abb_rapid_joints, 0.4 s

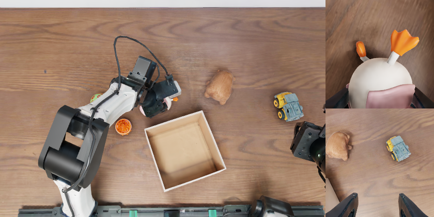R joints -16 47 70 -73 -3 2, 190 -294 289, 64 -13 -76, -28 -96 -7, 42. L joints -25 112 67 -26 21 39, 353 30 24, 14 -44 -89, -92 -39 4, 48. Camera 34 34 879, 33 -1 -94, -1 -100 1
T_ROB_R: MoveAbsJ [-16.4,47.2,70.2,-73.0,-3.3,2.4], vmax, fine, tool0;
T_ROB_R: g_MoveTo 41.6;
T_ROB_L: MoveAbsJ [-25.1,112.4,67.4,-25.9,20.8,39.2], vmax, fine, tool0;
T_ROB_L: g_MoveTo 47.9;

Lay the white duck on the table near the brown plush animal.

T_ROB_R: g_MoveTo 40.5;
T_ROB_L: MoveAbsJ [-25.0,108.3,70.6,-30.8,20.7,39.0], vmax, fine, tool0;
T_ROB_L: g_MoveTo 3.7;
